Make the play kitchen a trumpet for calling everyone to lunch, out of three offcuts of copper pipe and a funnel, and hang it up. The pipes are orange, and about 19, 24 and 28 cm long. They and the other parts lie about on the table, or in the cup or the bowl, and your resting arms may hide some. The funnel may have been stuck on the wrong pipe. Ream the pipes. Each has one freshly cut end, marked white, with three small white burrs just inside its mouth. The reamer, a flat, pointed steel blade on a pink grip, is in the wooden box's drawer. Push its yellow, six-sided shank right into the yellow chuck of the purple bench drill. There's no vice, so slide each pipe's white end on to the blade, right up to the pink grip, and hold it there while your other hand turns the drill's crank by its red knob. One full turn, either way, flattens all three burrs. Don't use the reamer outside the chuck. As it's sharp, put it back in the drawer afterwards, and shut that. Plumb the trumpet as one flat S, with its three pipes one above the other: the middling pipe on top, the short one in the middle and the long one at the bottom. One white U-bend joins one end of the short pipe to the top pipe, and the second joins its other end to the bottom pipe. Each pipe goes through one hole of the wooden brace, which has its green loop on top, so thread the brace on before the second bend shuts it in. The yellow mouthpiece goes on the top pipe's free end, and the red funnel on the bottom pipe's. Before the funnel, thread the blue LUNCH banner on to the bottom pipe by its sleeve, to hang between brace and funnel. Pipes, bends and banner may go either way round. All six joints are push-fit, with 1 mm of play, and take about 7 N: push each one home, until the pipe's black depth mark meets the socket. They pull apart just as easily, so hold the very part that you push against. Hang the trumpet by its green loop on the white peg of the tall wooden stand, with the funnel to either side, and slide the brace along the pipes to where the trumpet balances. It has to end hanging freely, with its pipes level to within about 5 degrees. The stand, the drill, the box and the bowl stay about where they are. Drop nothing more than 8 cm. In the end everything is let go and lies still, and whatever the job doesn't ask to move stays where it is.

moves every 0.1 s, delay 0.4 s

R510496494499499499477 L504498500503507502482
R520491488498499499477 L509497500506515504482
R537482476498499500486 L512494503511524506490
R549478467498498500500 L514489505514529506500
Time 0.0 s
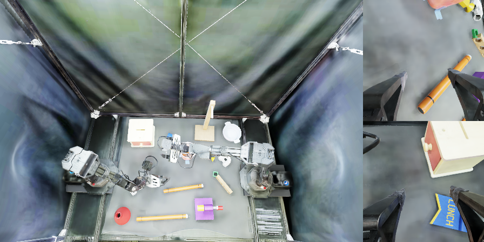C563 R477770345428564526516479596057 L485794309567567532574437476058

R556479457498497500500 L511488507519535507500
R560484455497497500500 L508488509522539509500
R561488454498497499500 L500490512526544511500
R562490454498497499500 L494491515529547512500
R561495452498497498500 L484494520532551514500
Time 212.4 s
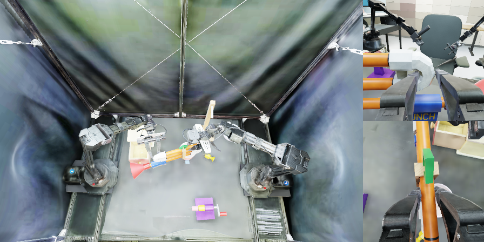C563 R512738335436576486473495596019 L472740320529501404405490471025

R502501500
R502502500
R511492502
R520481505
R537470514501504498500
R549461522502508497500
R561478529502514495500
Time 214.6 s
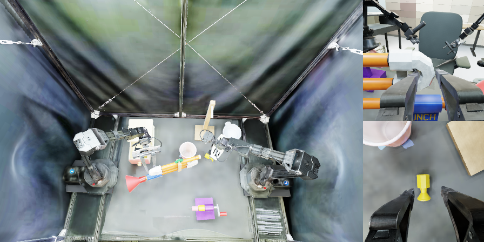C563 R547783345470593519550498587035 L467748304530500405405491470025

R504508500 L500502500
R503507500 L499502500
R504507500
R503506500
R503506500
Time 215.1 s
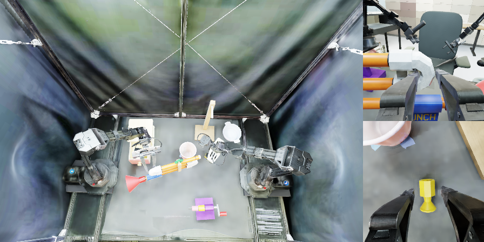C563 R546790345471593520551498586035 L467748304530501405405491470025

R501503500
hold
hold
hold
hold
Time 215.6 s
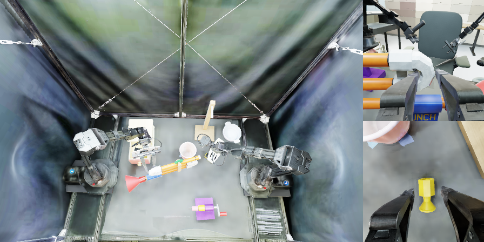C563 R546791345472594520550497586035 L467748304530501405405491470025

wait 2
R500509500500499500519
R502519500500499499519
R501526500500499500511
R501529501
R500524501
R501519501
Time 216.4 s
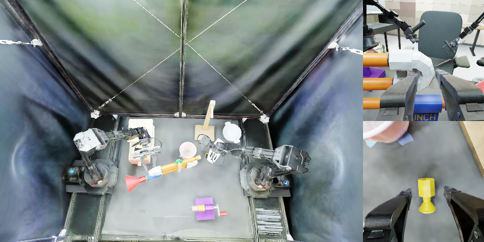C563 R547795345473594519550497586053 L467749304530501405405491470025

R501510501
R501504501
R501501502
hold
hold
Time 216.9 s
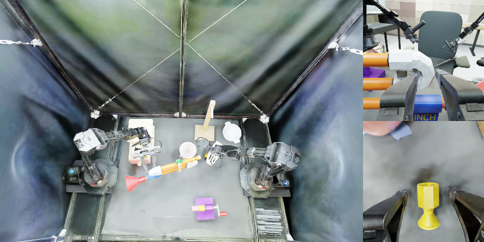C563 R546804345472594519549497587053 L467749304530501405405491470025

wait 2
R501500501501500500460
R501500501500500500460
R500500500500500500460
R501500500500500499474
R500500500500500500474
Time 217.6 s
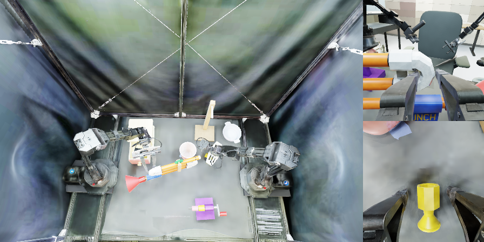C563 R547804345472594520549496587041 L467749304530501405405491470025

R500500500500500500474
hold
hold
hold
hold
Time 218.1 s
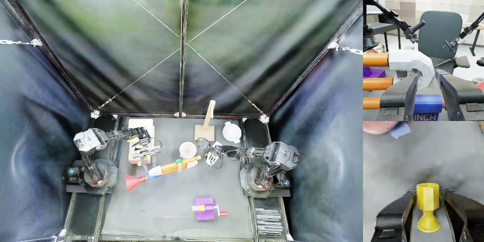C563 R547804345473594519549496587027 L467749304530501405405491470025

R500487500
R500474500
R497451498501494501490
R493435496501487503490
R492426489501480503490
R493422485500476503490
R493421481500470504490
R492421478499466504490
R490426478499463504490
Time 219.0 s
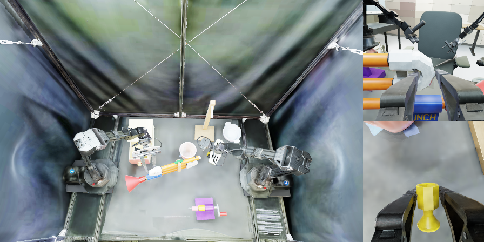C563 R548786342471595515535496593027 L467749304530501405405491470025

R487430478499460504490
R478448481499474503490
R470465484499488503490
R469482486499496502490
R472490488
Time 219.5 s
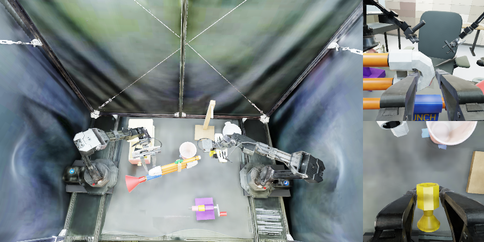C563 R545755332466594497480496598027 L467749304530501405405491470025

R482494494
R489494497
R493494499
R494494499
R494494499
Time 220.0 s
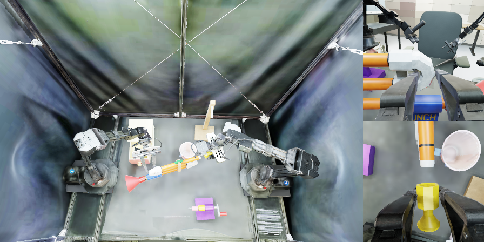C563 R536748327466594492470497595027 L467749304530501405405491470025

R494494499
R496495499
R497497499
hold
hold
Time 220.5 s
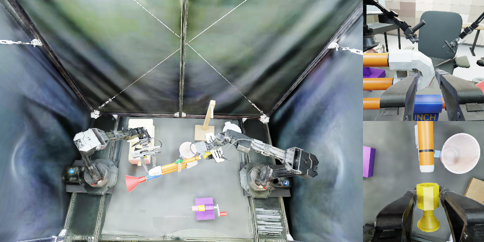C563 R535747327465593492470497595027 L467749304530501405405491470025

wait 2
R500502499
R499503499500500501490
R499505499500500502490
R500508499
R501510499499499501490
R502509499
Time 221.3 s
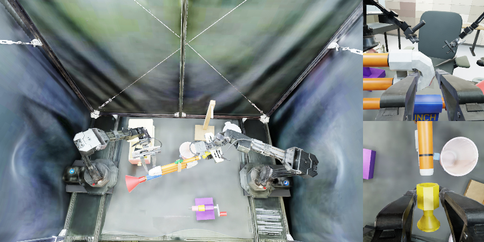C563 R533746327463593492470496595027 L467749304530501405405491470025

R502509500
R503509500500499500490
R501508499
R500507499
R499505499
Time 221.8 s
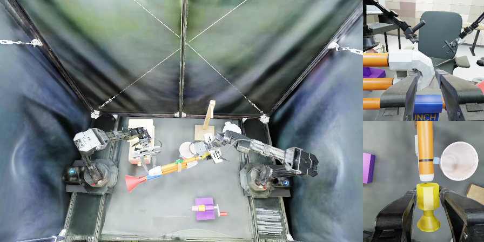C563 R532748326461592492470496595027 L467749304530501405405491470025

R498505498
R498504498
R498502499
hold
hold
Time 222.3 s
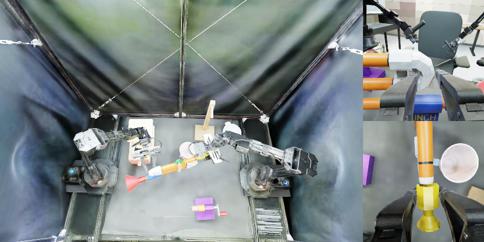C563 R531749326460591491469496595027 L467749304530501405405491470025

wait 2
R498499501
R496500500
R493501499
R491501497
R489500496
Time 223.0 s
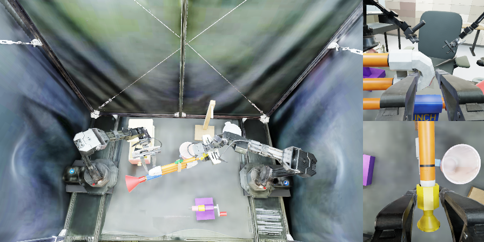C563 R530750326461592491469496595027 L467749304530501405405491470025

R489500496
R490499497
R489498495
R487498493
R486497492 L502500501
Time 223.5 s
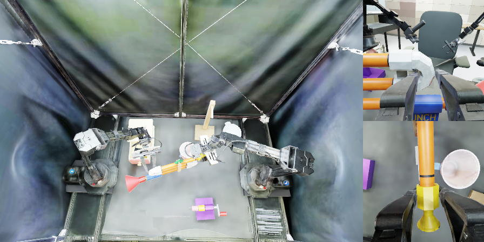C563 R527750325461592492470496595027 L466749304529501404405490471025

R490498495
R496498496 L503500501
R501496497 L503499501
R501497496 L504499501
R501496497 L504499501
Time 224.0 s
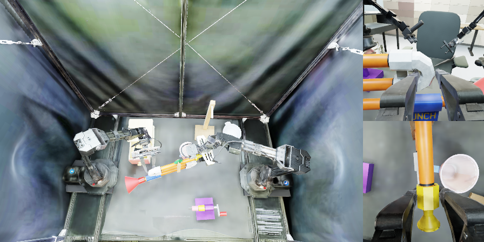C563 R523751325463592492470496595027 L466749304528501404405490472025

R500498497 L504499502
R500499497 L504500502
R500498497 L503500501
R500498496 L503499501
R500498497 L503499502
R500498497 L503500501
R500498497 L504499502
R500498497499500502520 L503499501
R501499497499500502520 L503500501
R501498497499500502516 L503500501
R503501499
R503501499
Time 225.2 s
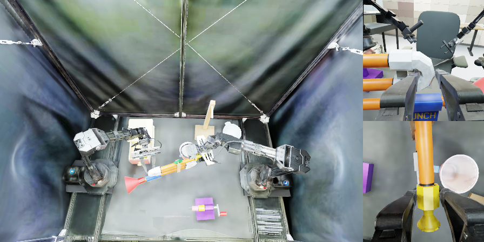C563 R523750324461592492470496595036 L466749304529501404405490471025

R503502500
R502501500
R506489502
R510477504
R504460500498509507500
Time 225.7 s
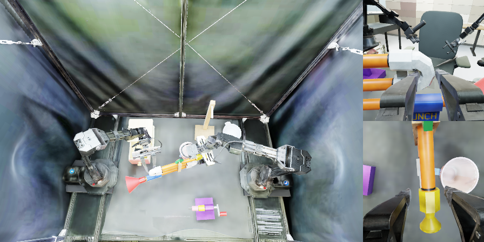C563 R523750324460591491470496595045 L467749304530501405405491470025

R497450497497519514500
R484451487497528521500
R475456478499532525500
R474470474501528524500
R478479477503524522500
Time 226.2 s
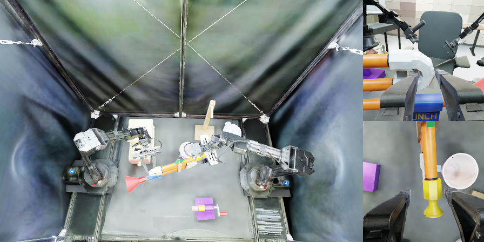C563 R526740323455589493480498598045 L467749304530501405405490470025

R482488485505522518500
R484493488507520516500
R486498490509520515500
R486502491510520514500
R486510491512521514500
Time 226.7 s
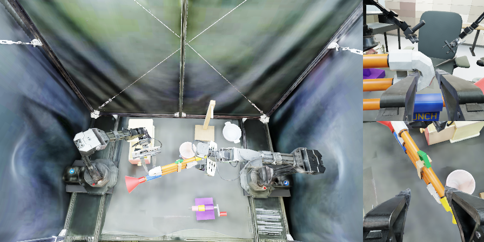C563 R518727314431570518527502596045 L467749304530501405405490470025

R485515492514524514500
R484524492518527516500
R483532493521531517500
R483538496523531515500
R483540498523530514500
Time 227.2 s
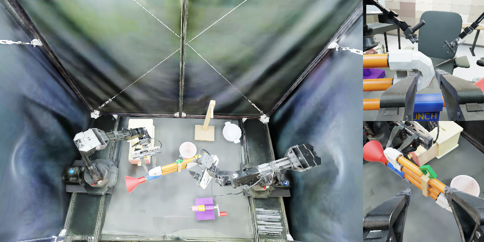C563 R513729309430551549559505580045 L467749304530501405405490470025

R483532501520525512500
R485526503518522509500
R489513505514517508500
R493505505511513506500
R495498506506507505500
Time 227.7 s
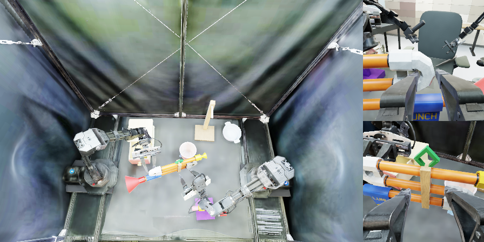C563 R508748307455520587589501545045 L467749304530501405405490470025

R496496504503503504500
R497495503502501503500
R497494502502501503500
R497494503502501503500
R497494503501501503500
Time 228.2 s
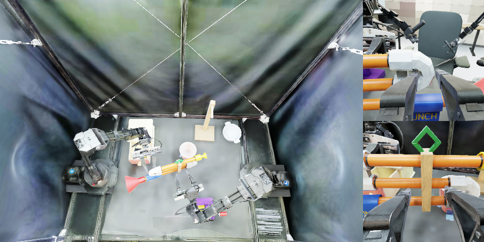C563 R505753307470507595595500530045 L467749304530501405405490470025

R498497502
R499498500
R499498500
hold
hold
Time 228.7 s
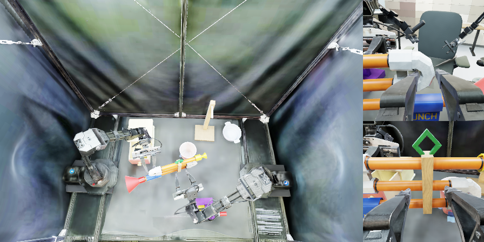C563 R505752308470506595595502530045 L467749304530501405405490470025

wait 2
R497500513502500500491
R495500526503501500491
R494501531502502500494
R495502529
R497502516
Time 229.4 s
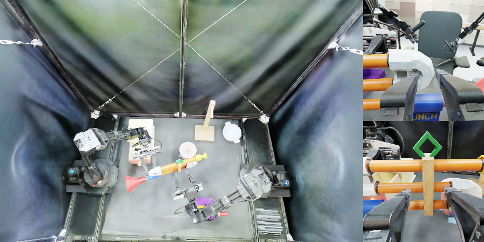C563 R504751310470504595595503530040 L467749304530501405405490470025

R499502506
hold
R502501499
R502501499
R502501499
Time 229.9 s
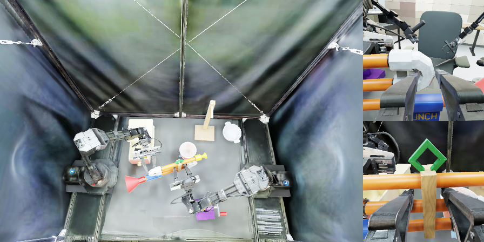C563 R502751319473503596596503527036 L467749304530501405405490470025

hold
hold
hold
R501498499
R500498500
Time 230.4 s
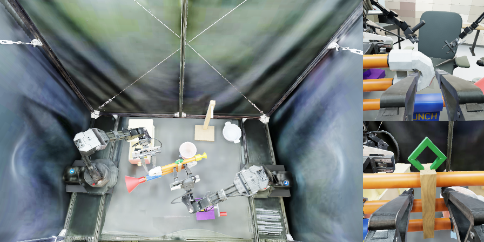C563 R502752319472503596596502528036 L467749304530501405405490470025

hold
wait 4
R500500499501500500464
R500500500500500500464
R500499499500500500478
R500500500500500500483
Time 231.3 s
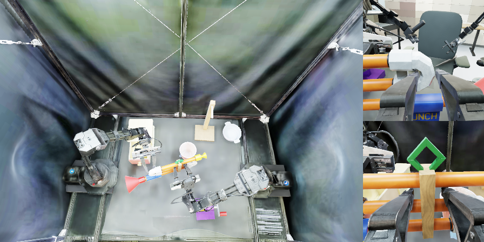C563 R502752319472503596596502528029 L467749304530501405405490470025

R500500500500500500483
R500500500500500500483
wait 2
R492499497
R484499494
R475499491
R472500490
R472500491
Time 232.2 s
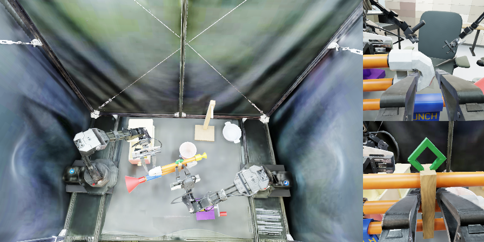C563 R502751319472503596596502528017 L467749304530501405405490470025

R475500492
R483500495
R490501497
R493501498
R495501499
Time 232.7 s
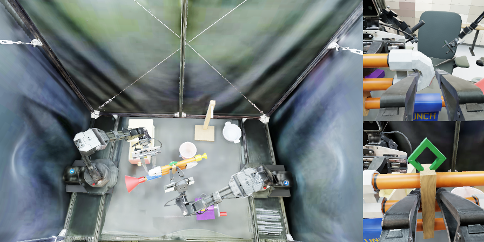C563 R492750315473503596596502527017 L466749304530501404405490471025

R496502499
R497500499
R498501500
hold
hold
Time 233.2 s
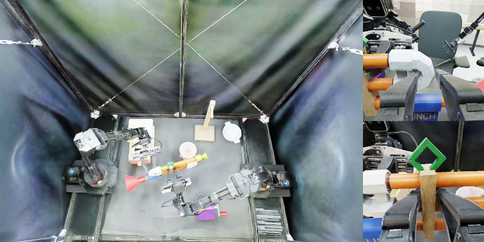C563 R491750315473503596596502527017 L467749304530501405405490470025

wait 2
L499499500501500499514
L498499500500500499506
L497499500
R502498501 L495500499
R502497501 L494501498
R502498501 L494501498
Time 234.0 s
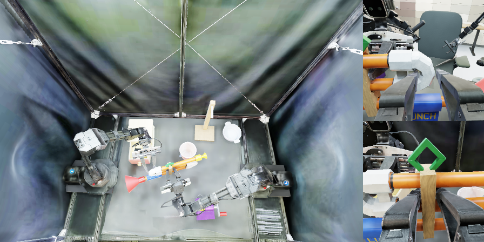C563 R490751314471503596596502529017 L467749304530500405405491470033

R501498501 L495501498
R501498500 L495501498
R501498500 L495501498
L495501498
L496502498
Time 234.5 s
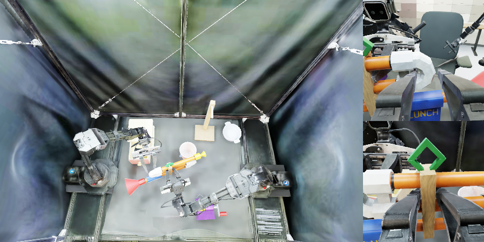C563 R490751315472503596596502528017 L467748304531500405405493469031

L497501499
L498501500
hold
hold
hold
hold
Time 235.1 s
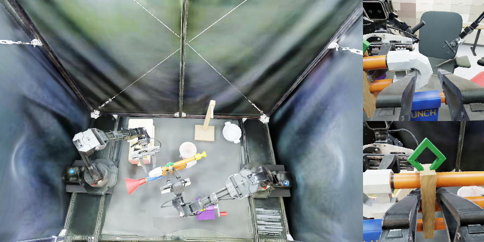C563 R490751315472503596596502528017 L466748304530501405405492470031

hold
hold
L500499499
L501499500
L502500500
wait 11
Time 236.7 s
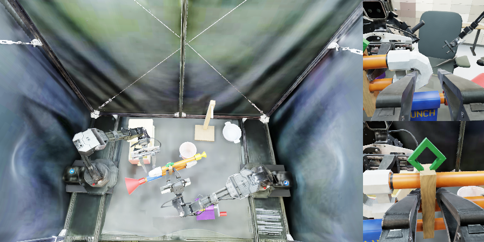C563 R490751315472503596596502528017 L466748304530501405405492470031

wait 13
L498500505
L497500509
L495500517
L494500524
L485492534506493502500
L476483540512488504500
R505497502 L479477521521478508500
R510493502 L487477497527472512500
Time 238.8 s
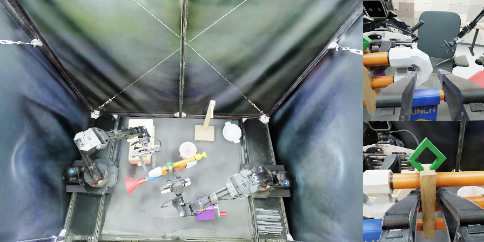C563 R490751314472503596596502528017 L464749309530501405405491470031

R522485507501502499490 L505487466528470516500
R532478512501504499490 L518497449527469519500
R534478514501505499490 L526504445523473518500
R530479514501505499490 L527505450521476515500
R535476524501506498490 L528507462517479513500
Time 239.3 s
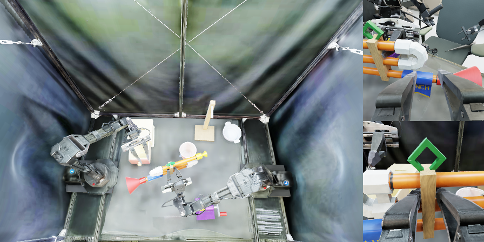C563 R493748316473503596596502527017 L460741313555534423421489439031

R542470535501508498490 L530504469516482510500
R547469547501511498490 L536503475515484509500
R547472553501512497490 L541505476514485510500
R547481557501514496490 L553511474513485512500
R546487558501514496490 L563515473512484514500
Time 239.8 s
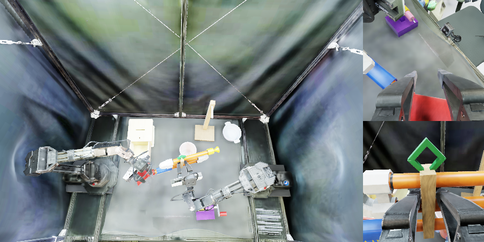C563 R509735323480503598598503520017 L471746290559570459452490413031

R546500557501515496490 L570519471511483516500
R546508555501516496490 L571519471510482516500
R541522543501513495490 L568518473509483515500
R536531533501511496490 L564516474508484515500
R523532526500506496490 L553517480506488511500
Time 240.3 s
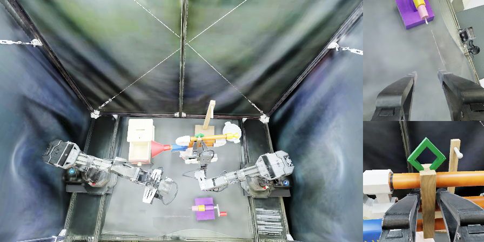C563 R530723348500503600600503499017 L493753276545588485479494402031

R513529524500502496490 L542519487505490507500
R505523523500500496490 L529516495503494502500
R502519521501500496490 L519512499501497499500
R500514513501500496490 L512503503501499497500
R498512507500500496490 L508494502500499496500
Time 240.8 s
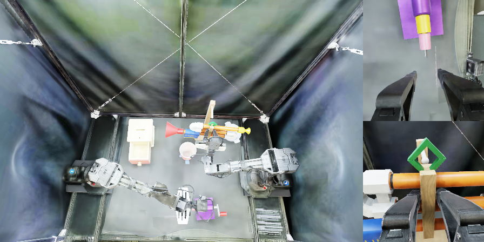C563 R545731363515502599599502485017 L517766265523597503501503400031

R496511502500500496490 L507489503500499496500
R497511501500500496490 L506490504500499496500
R498511502500500496490 L506489504500499496500
R497511502500500496490 L506488504500499496500
R498509502500500496490 L504489503500500497500
